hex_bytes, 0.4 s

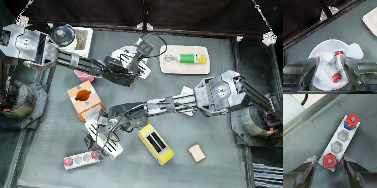R -154 818 137, -37 86 -35, -70 -1 71, 42. L -24 793 533, 6 58 81, 84 41 -36, 38. Camera 877, 2 91 41, 100 -2 0

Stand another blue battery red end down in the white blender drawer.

7FD8018058008008004B88008008008008008005B9
